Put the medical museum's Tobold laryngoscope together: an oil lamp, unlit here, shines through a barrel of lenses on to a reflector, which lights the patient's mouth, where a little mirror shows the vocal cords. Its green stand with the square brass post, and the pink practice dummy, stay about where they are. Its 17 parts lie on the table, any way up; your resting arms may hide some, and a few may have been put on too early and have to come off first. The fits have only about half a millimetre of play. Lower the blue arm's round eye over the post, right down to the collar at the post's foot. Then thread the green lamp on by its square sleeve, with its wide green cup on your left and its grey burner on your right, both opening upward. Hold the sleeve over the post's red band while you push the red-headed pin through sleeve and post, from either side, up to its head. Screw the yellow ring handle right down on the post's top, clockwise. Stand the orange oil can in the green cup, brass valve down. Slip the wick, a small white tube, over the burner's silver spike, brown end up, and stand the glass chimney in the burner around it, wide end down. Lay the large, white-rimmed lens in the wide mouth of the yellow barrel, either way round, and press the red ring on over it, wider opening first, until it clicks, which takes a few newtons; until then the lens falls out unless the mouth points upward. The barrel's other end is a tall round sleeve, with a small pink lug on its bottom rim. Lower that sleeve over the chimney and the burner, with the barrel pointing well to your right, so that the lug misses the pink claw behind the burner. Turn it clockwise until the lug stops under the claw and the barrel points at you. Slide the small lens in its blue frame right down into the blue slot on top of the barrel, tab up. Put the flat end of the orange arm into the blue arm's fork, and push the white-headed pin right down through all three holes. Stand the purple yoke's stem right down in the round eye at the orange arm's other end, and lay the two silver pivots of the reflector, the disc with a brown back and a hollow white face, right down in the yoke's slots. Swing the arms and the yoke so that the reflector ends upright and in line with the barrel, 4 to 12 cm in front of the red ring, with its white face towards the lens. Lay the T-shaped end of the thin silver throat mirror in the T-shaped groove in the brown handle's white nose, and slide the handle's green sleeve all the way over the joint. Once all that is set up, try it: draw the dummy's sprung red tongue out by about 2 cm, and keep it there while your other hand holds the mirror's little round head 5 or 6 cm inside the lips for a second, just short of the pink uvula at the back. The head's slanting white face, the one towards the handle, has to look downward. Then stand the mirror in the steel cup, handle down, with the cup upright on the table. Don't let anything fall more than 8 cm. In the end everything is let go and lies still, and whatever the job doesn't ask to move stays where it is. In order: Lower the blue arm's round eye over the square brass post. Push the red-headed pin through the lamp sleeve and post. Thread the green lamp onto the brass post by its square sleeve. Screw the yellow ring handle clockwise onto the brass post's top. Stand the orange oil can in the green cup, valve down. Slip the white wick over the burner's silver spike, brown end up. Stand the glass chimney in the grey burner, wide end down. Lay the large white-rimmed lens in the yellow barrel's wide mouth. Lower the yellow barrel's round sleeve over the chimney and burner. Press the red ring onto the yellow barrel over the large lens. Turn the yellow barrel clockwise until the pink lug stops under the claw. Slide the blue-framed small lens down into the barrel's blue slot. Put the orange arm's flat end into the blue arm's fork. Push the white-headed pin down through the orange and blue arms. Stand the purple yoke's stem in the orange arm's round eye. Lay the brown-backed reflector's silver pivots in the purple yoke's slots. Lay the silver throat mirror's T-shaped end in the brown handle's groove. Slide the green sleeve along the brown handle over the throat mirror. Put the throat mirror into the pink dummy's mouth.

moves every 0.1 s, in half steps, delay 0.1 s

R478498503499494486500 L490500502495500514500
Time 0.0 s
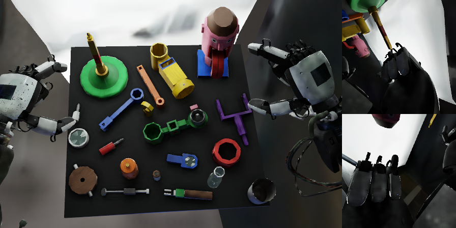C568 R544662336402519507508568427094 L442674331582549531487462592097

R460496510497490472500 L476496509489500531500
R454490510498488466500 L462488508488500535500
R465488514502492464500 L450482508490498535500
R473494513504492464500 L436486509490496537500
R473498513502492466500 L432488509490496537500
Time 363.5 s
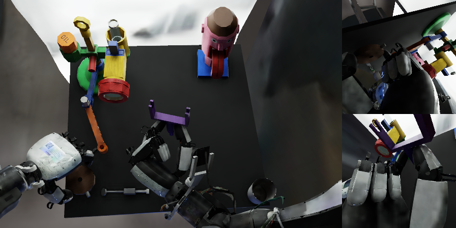C568 R499676314522532592597497478016 L446704292543587476548500588063

R489498482510504506490
R489498484510504504490
R489498486510504504490
R489500486510504504490
R492498490508502504490
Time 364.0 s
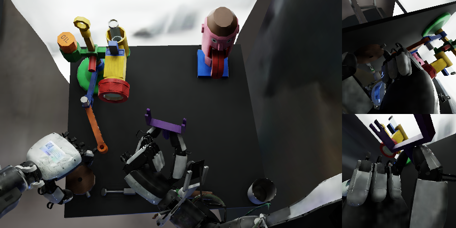C568 R497675310524524594597502475016 L446704292543587476548500588063

R494500494
hold
hold
R502498502
R502496504
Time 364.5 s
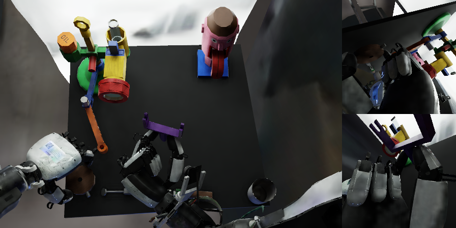C568 R496676309524522594596504474016 L446704292543587476548500588063

R502496504
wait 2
L480478507496492490490
L461456514491486482490
L449454520493486488490
L449450532491488486490
L464444536485490477490
L472452543481490479490
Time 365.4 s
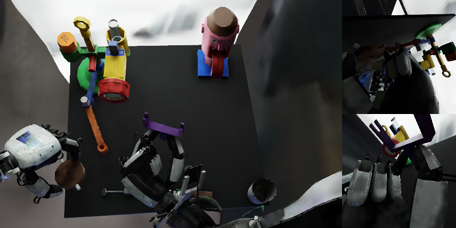C568 R496675309525522594596504474016 L441695293559576472539503592063

L478462549479490481490
L486470553479486483490
L490476552477484487490
L498474546477482487490
L500472544479482489490
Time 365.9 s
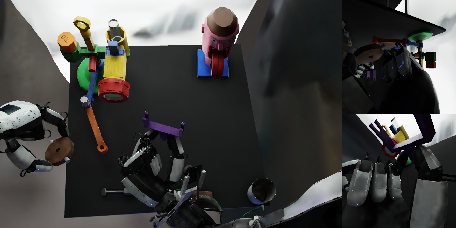C568 R496675309525522594596504474016 L437684305577554466527520594063

R470502499 L500476538481486489490
R440502499 L497480532488490491490
R418504498500496502490 L499484528488490491490
R438502493498494504490 L501492518494496494490
R437500489498494506490 L501492522494496492490
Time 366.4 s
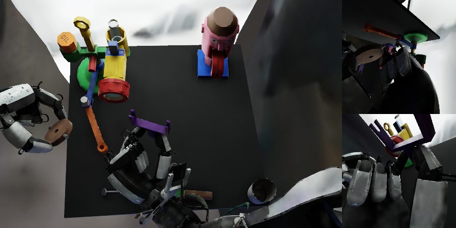C568 R488675310525520595596504474016 L437678312586540469518532593063

R432498493 L503488530485494487490
R418496492500498506490 L502488538485494487490
R413500488498498506490 L502492540487494489490
R419504486 L504494536487494489490
R431506485 L503496532488496491490
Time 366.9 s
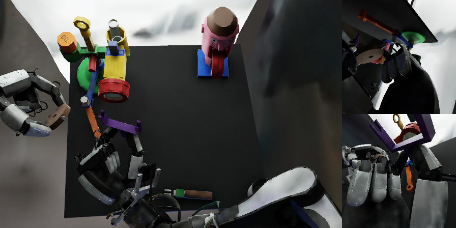C568 R473675310524521595596506474016 L437674319592527471516541590063

R443506487496498502490 L505498526490496492490
R455504488 L505500522494498494490
R467508489 L505500512
R478514491 L504502504
R484516493 L504502500
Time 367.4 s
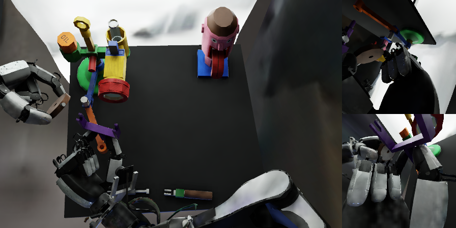C568 R463677309524522595596507474015 L437673324594521473515546587063

R486516493
R488518493
R488518493
R490516492
R492510492
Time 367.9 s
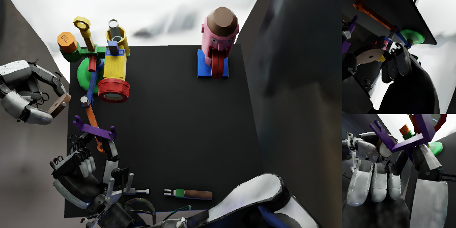C568 R461679309524522595596507474015 L437673324594520473515546587063

R494506494
R496504496
R498502496
R498502496
R498502496
R498502496
hold
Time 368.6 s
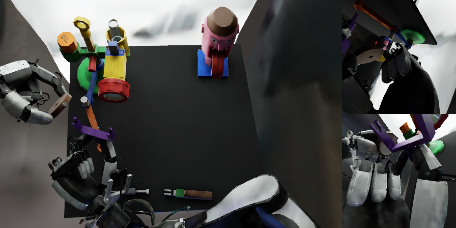C568 R460680308524522595596507474015 L437673324594520473516546587063

hold
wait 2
R500504498
R502508498
R500512496
R500512496
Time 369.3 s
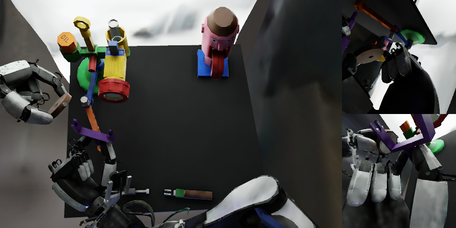C568 R460681308523522595597507475015 L437673324594520473516546587063

R500508496
hold
hold
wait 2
R498504502
R496510502500502498490
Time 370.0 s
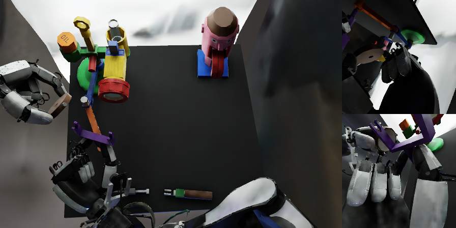C568 R460683307523522595597507475015 L437673324594520473516546587063

R496516500
R498518498
R498516498
R500516502
R500516502500500498490
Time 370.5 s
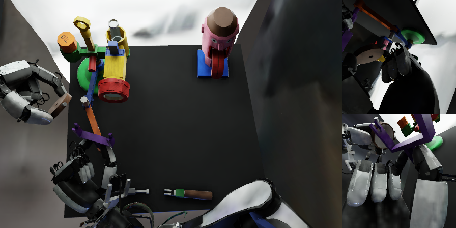C568 R459686307524522594596506474015 L437673324594520473516546587063

R498514500
R498508500
hold
hold
hold
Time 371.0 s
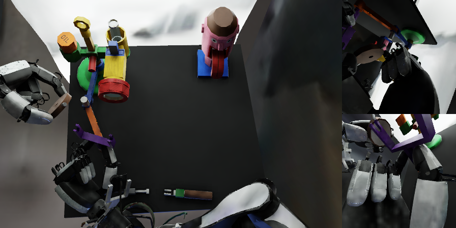C568 R459688307525522594596505474015 L437673324594520473516546587063

hold
R504508502500496498490
R508516506500494498490
R518512509502486498490
R529508513500482496490
R529502515502488496490
R527500517502492496490
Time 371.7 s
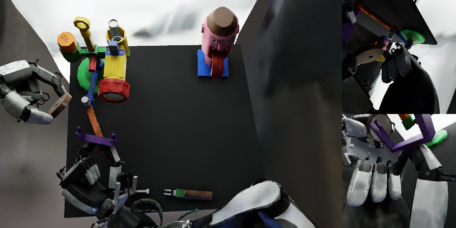C568 R460690308515523596598505483015 L437673324594520473516546587063

R523500515502490498490
R523498513502490498490
R523498513504492496490
R523502515502492498490
R521504515502492498490
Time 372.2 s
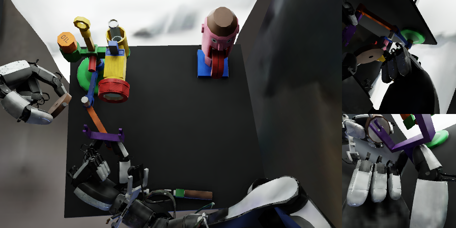C568 R464690310506522597600505493015 L437673324594520473516546587063

R517504511502494496490
R512502507
R508500506
R504500504
hold
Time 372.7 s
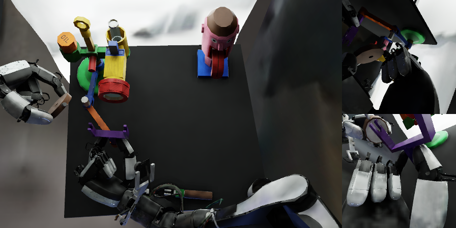C568 R466691311503521598600504496015 L437673324594520473516546587063

R504500502
hold
hold
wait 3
R500502500500500500519
R500502500500500500519
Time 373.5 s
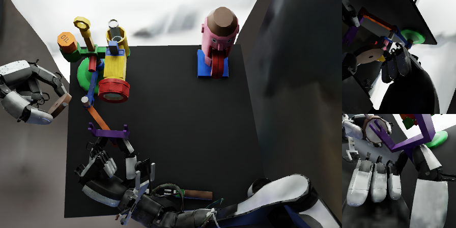C568 R467691311503521598600503497015 L437673324594520473516546587063

R500502500500500500512
R500500500500500500509
R498500498500500500507
R498500500500500500505
R500500500500500500505
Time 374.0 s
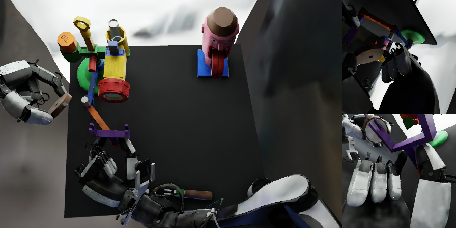C568 R467691311502521598600503497023 L437673324594520473516546587063

R500500500500500500505
R499494470
R495486442500502502500
R496490448
R502492458484498509505
R512490461472496511505
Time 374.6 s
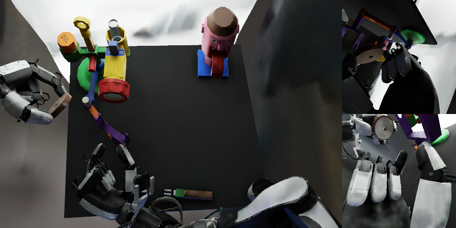C568 R466689303503523597600504496024 L437673324594520473516546587063

R521488471465496514506
R525488481465498514506
R530488491464500512507
R530486493464500512506
R534486494466502512507
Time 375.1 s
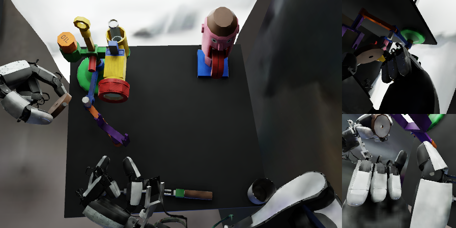C568 R471688296496552586599515495027 L437673324594520473516546587063

R536486496466502512506
R540486498464504512507
R542484500466506512506
R544484502468510511507
R544486504468512511507
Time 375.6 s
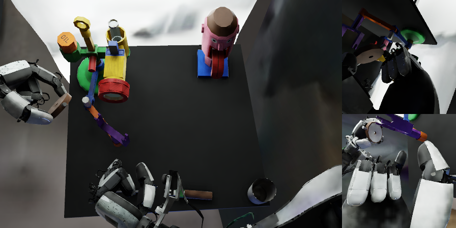C568 R478686293490576565596524487030 L437673324594520473516546587063

R546486506466512512508
R548484508468514511507
R555486516470518511508
R559488519472522511507
R561488525474524511508
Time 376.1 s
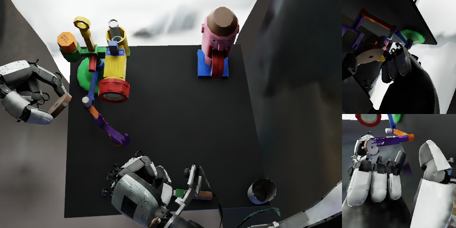C568 R488684293487591540591528468034 L437673324594520473516546587063

R563488529474526511507
R564488535477528513507 L507484486514506499490
R564488537479530513507 L515470469530512499490
R562488537481530513507 L518454461534512496490
R560488535483530515507 L514450461534508496490
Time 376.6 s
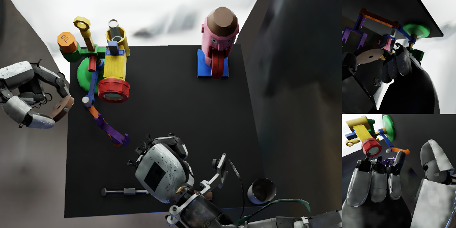C568 R501683299482596521577527443039 L440671321592525469522534592063

R556488534483530517507 L512450463534504496490
R553490530483530519507 L512452461534502496490
R547490526483530521507 L516456459534500498490
R545488522483528521506 L520460459534500500490
R541486520483528523507 L526464463534498500490
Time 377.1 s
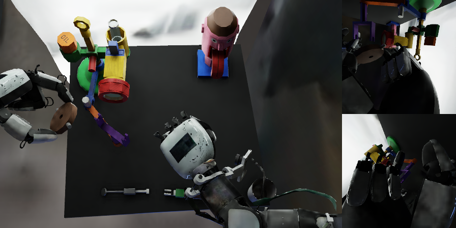C568 R510682303471595511559527424042 L444662314590534473527505596063

R539486518483528523506 L532466464534496500490
R539484518485528523507 L543466468534496500490
R537482516487528525507 L551466472534496500490
R537482516487528527507 L561466475536498502490
R537482516487528527506 L569468475534500502490
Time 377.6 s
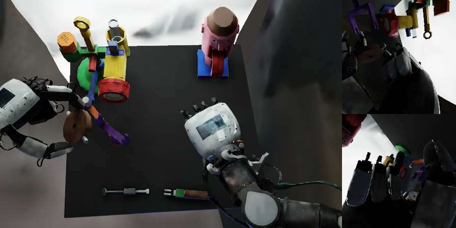C568 R518679306451587505532523408046 L454655307588546489526472592063

R537482514489526525507 L575468477534502502490
R533482513489526525506 L577472478534502502490
R522486509493516516506 L553480484520502499490
R520486509493516518506 L555482483518502499490
R520486509489520525506 L565484487530502505490
